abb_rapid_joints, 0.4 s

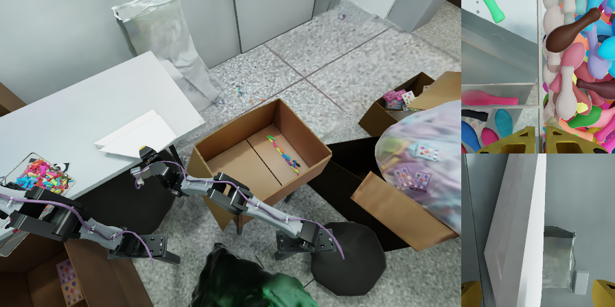R joints 65 168 128 33 25 -88, 372 317 43, 77 63 -11, 7 9 99, 66. L joints 72 97 91 -69 3 14, 122 652 195, 13 23 -97, 85 -53 -1, 2. Camera -127 -48 988, 46 0 -89, -3 -100 -2
T_ROB_R: MoveAbsJ [65.0,168.3,128.1,33.1,25.5,-88.1], vmax, fine, tool0;
T_ROB_R: g_MoveTo 66.5;
T_ROB_L: MoveAbsJ [71.8,97.1,91.2,-69.3,3.2,13.5], vmax, fine, tool0;
T_ROB_L: g_MoveTo 2.0;

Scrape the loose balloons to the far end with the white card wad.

T_ROB_R: MoveAbsJ [65.3,166.4,125.0,34.5,25.9,-87.8], vmax, fine, tool0;
T_ROB_R: g_MoveTo 72.8;
T_ROB_L: g_MoveTo 0.0;
